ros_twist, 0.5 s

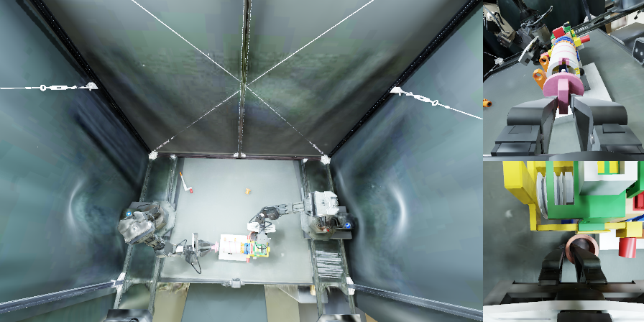R -87 -122 28, -50 4 -86, 7 100 1, 8. L -146 135 87, 8 -97 -24, -92 2 -39, 12. Camera -196 16 1252, 43 -2 -90, 1 -100 3

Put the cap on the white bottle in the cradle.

right_twist: {linear: {x: 0.006, y: 0.004, z: 0.006}, angular: {x: 0.01, y: 0.00, z: -0.02}}
right_gripper: {position: 0.024}
left_twist: {linear: {x: 0.000, y: 0.000, z: 0.000}, angular: {x: 0.00, y: 0.00, z: 0.00}}
left_gripper: {position: 0.000}
